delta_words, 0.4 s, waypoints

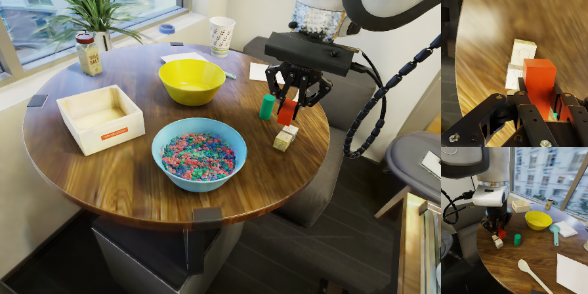R 183 316 487, 1 100 -1, -91 1 42, 29. Camera 396, 7 67 74, 99 -10 0

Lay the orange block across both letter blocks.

R right 11 down 28 near 15 cw 6 close 29
